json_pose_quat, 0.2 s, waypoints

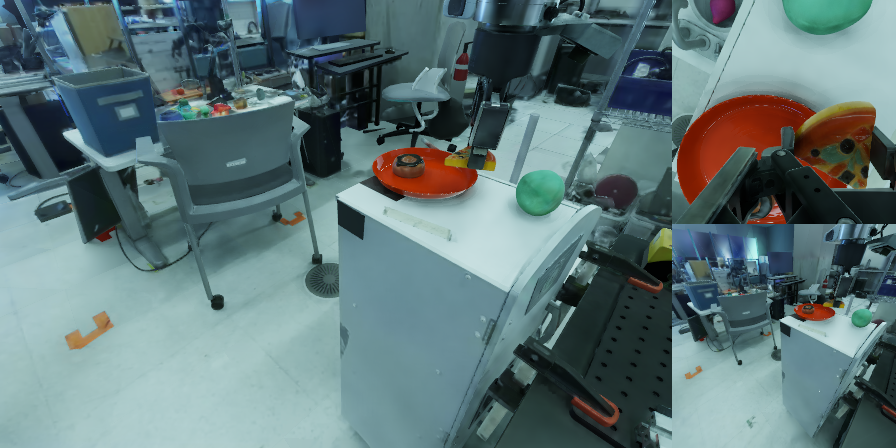R 535 6 479, 3 -1 -100, -51 86 -2, 56. Camera 330 464 687, 61 -53 -59, -67 -74 -2
{"arm": {"position": [0.535, 0.006, 0.479], "rotation": [0.012, -0.266, 0.964, -0.008], "gripper": 0.056}}

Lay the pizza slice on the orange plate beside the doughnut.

{"arm": {"position": [0.586, -0.008, 0.459], "rotation": [-0.001, -0.277, 0.961, 0.003], "gripper": 0.016}}
